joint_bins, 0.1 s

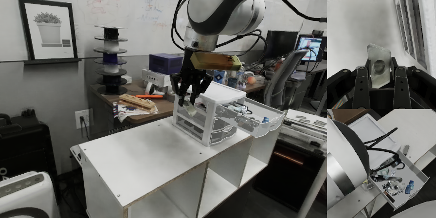R joints 29 27 -24 -101 12 132 15, 678 86 164, 11 0 -99, -26 -96 -3, 36. Camera 272 515 393, 70 -59 -40, -61 -79 7

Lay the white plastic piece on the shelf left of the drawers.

130 133 127 128 129 131 140 1
